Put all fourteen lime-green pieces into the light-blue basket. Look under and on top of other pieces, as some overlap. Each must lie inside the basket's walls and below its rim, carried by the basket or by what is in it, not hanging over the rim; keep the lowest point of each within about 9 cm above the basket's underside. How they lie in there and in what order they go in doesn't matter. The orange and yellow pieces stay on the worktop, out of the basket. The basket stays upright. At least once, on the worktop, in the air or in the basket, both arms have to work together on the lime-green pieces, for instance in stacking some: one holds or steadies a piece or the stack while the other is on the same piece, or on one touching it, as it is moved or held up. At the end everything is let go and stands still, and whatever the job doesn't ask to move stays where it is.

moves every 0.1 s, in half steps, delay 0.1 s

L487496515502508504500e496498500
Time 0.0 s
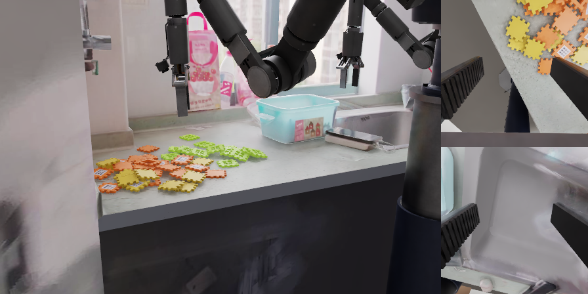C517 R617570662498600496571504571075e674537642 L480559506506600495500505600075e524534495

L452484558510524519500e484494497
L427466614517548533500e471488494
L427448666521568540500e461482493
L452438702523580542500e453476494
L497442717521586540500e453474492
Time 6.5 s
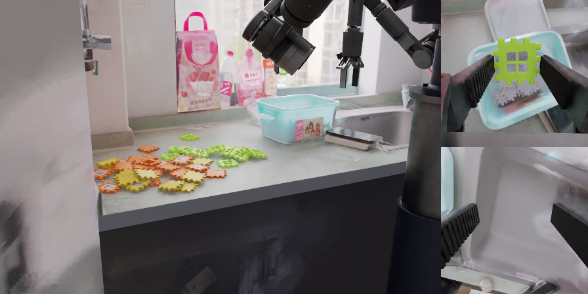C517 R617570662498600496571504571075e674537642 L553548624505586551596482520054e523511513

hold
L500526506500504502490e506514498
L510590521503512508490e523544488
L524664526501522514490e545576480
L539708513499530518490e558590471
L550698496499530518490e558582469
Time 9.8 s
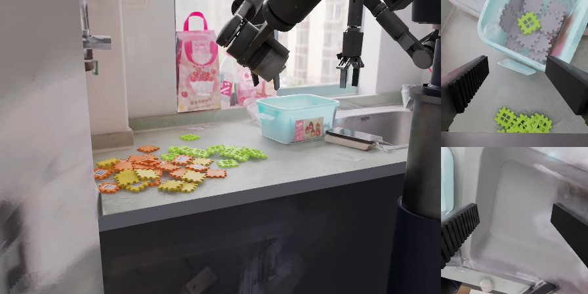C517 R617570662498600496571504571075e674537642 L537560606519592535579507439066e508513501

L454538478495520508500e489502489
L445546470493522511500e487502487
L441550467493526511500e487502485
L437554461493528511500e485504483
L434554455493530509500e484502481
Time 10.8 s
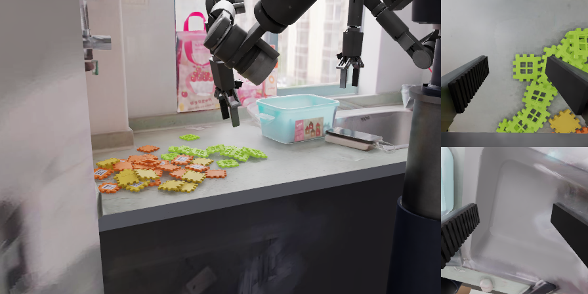C517 R617570662498600496571504571075e674537642 L508584586518597515534508406066e501514494

L454538451494526502500e489500487
L460532457494522500500e491500489
L467526464496516498500e491500491
L478518474498512500500e493500492
L487510483498508500500e496500494
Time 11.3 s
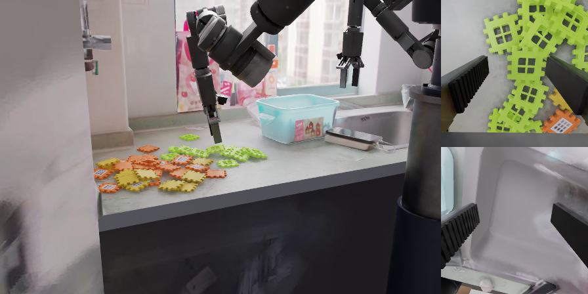C517 R617570662498600496571504571075e674537642 L498593575520598507514504401066e499514491

L493506492e500500500
hold
hold
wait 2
L498510496
L495520492500500502500
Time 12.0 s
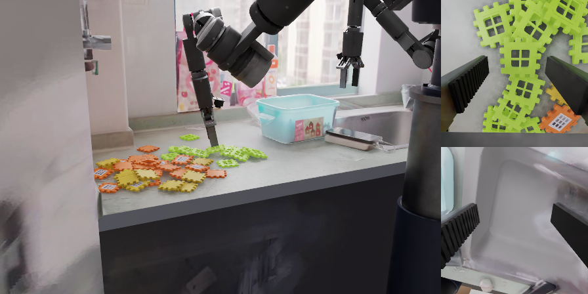C517 R617570662498600496571504571075e674537642 L496594573520598505511503401066e498514490

L498524494
L502526498498500504500
L502520500
L504516500
L502506500500500500489
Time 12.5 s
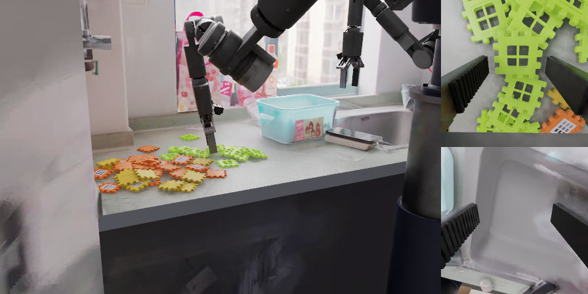C517 R617570662498600496571504571075e674537642 L495599572518598505512503401066e499516489

L500500500500500500489
L500496500500500500474
L500494500500500500483
L498484500500500500485
L498474498500500500485
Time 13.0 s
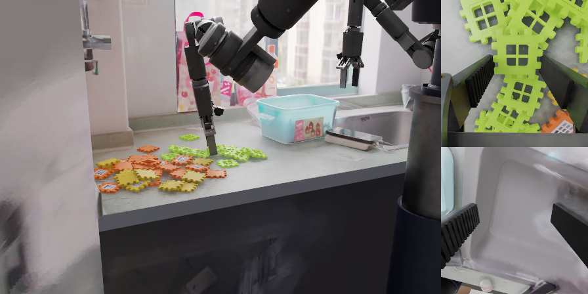C517 R617570662498600496571504571075e674537642 L495599572518598505511503401054e499517489

L511458515506494498485
L526446528510488497490
L546442543512486497490
L562444553512488497490
L569444559512488497490
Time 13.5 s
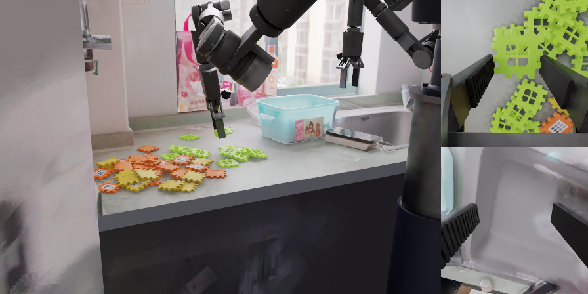C517 R617570662498600496571504571075e674537642 L502587579519597512520509402053e499516489

L571442563514488497490
L571444561514490497490
L571444561512490497490
L573444560512488497490
L573442560512488497490
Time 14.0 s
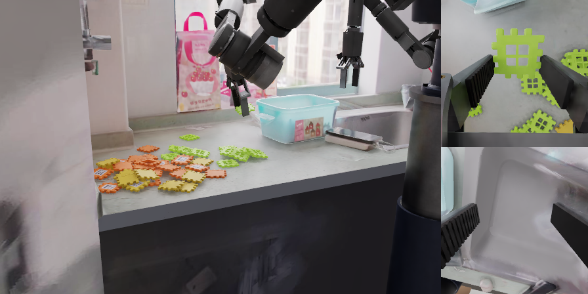C517 R617570662498600496571504571075e674537642 L519573594519595525533518407053e504516495

L573442560512490497490
L573442560512490497490e521478534
L567446555512488497490e516480527
L554452548512488499490
L532474526508494499490
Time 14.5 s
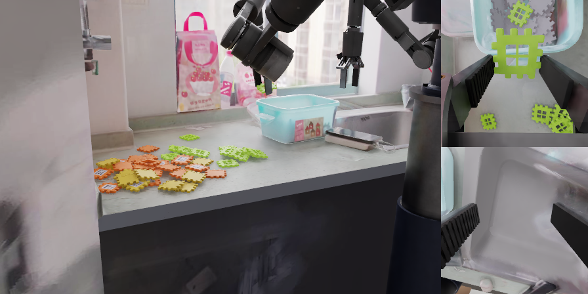C517 R617570662498600496571504571075e674537642 L536559609517591537545526414053e510513503

L513492507
hold
hold
hold
L506510506500496498490e504502502
L524538520495484490490e517504509
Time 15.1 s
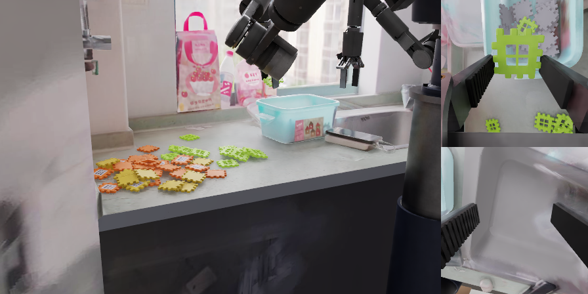C517 R617570662498600496571504571075e674537642 L540556612517590540546528416053e513513505

L543572537493470485490e531508518
L558598548490462481490e544510525
L564614545488458479490e550512526
L561614541488456481490e552510526
L555602534491460485490e550508524
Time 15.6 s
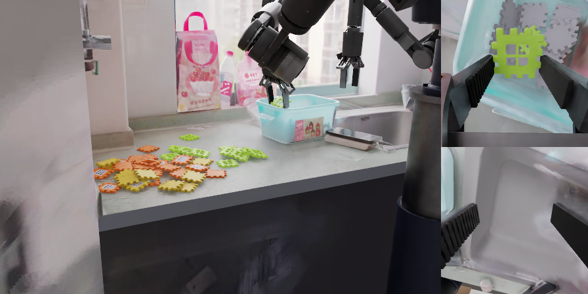C517 R617570662498600496571504571075e674537642 L550579622518590539575513435053e521515509

L542580525495470488490e541508517
L527550512497482492490e525506510
L512522503498494498490e510502505
L502506500
hold
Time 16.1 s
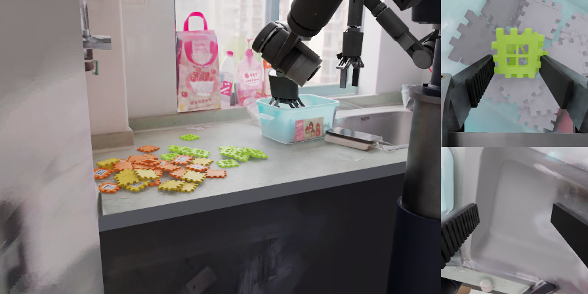C517 R617570662498600496571504571075e674537642 L557593626517590539587505451053e528517513

hold
hold
L500498500500500500514
L500496498500500500510
L497470492500500500508
L495444488e501512492
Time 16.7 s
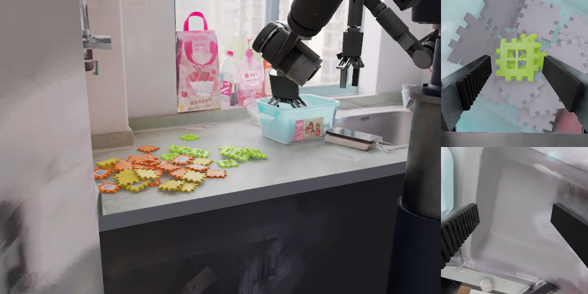C517 R617570662498600496571504571075e674537642 L558591626517590539587505451061e528516513

L478422480496494504500e500500498
L471412468490486505500
L449416460489486509500
L434426455489486511500
L426436452489486511500
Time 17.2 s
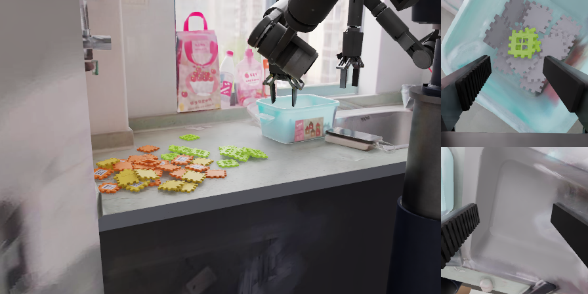C517 R617570662498600496571504571075e674537642 L550573617509594533590507458061e525513513

L424438450489486511500
L428444456489486511506
L437450461489486511506
L464472481492492507505
L490490497
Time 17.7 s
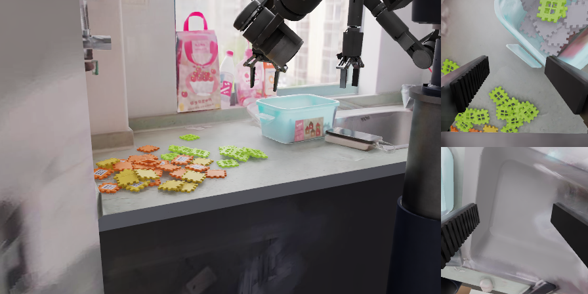C517 R617570662498600496571504571075e674537642 L533560605496597523594511468065e517505513

hold
hold
hold
L440544473496492502500e482534473
L311646393485478511500e449600408
L344626404487480509500e458584421
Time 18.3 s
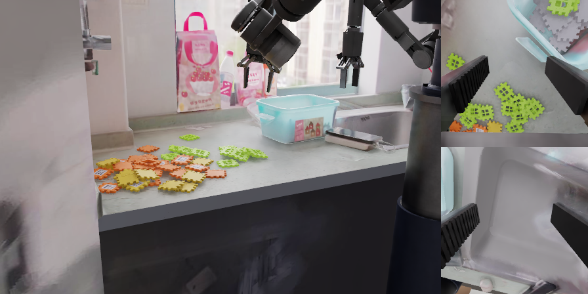C517 R617570662498600496571504571075e674537642 L522565601493598521595513472066e515508509

L325654345479478512500e457596393
L329642337479482516500e465588390
L398596384485486507500e478554427
L480524470
hold
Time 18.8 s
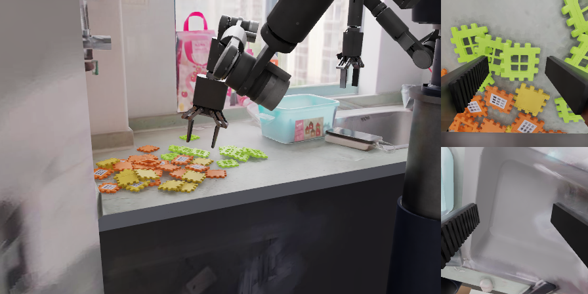C517 R617570662498600496571504571075e674537642 L486595571481598504597519484066e506527488

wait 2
L502512500
L502524500498498500500
L500518498
L500518498
L500524498
